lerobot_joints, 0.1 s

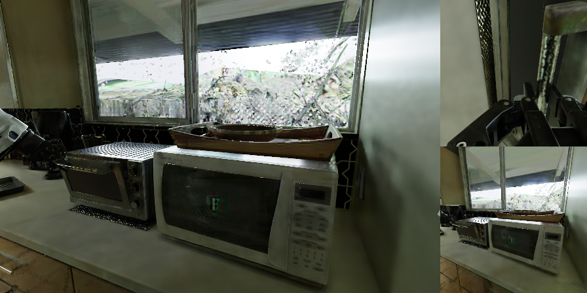R joints -26 -57 67 -146 27 145 111, 430 274 226, 65 -18 -74, 76 8 65, 22. Camera 39 -599 447, 86 48 -19, 49 -87 0
{"j1.pos": -26.1, "j2.pos": -56.9, "j3.pos": 66.6, "j4.pos": -145.9, "j5.pos": 26.9, "j6.pos": 144.6, "j7.pos": 111.3, "grip.pos": 25}

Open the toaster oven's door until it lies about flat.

{"j1.pos": -13.1, "j2.pos": -65.9, "j3.pos": 71.7, "j4.pos": -159.8, "j5.pos": 32.3, "j6.pos": 151.4, "j7.pos": 118.4, "grip.pos": 25}
